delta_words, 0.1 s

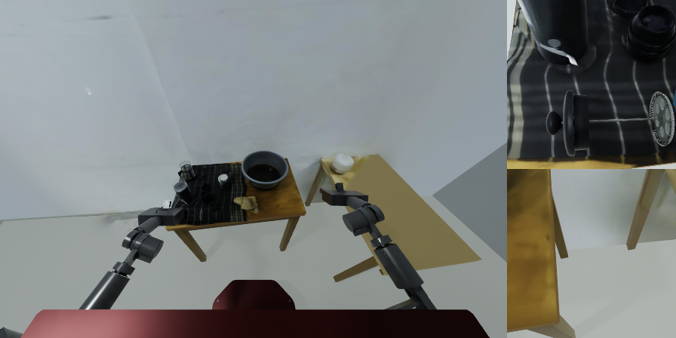R 375 649 465, 1 66 75, 100 1 -2, 74. L -382 704 412, -2 65 76, 100 2 0, 74. Base. Camera 897, 0 73 69, 100 0 0

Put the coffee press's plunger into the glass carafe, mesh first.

L right 0 tipaway 0 B509497491
